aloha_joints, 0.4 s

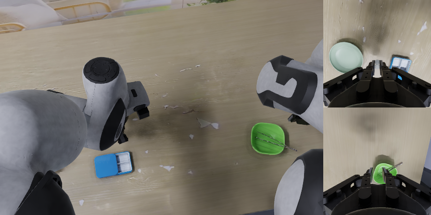R joints -36 -9 4 -156 1 147 12, 338 -433 133, 0 0 -100, -100 -1 0, 24. L joints -33 11 6 -145 -2 155 9, 407 21 60, -1 2 -100, -98 -18 1, 12. Camera 48 -25 983, 40 -8 -91, -21 -98 0
[-0.573, 0.184, 0.107, -2.538, -0.029, 2.706, 0.163, 0.14, -0.635, -0.162, 0.076, -2.721, 0.020, 2.558, 0.205, 0.28]

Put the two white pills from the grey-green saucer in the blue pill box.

[-0.587, 0.093, 0.067, -2.703, -0.017, 2.795, 0.264, 0.10, -0.635, -0.162, 0.076, -2.721, 0.020, 2.558, 0.205, 0.28]
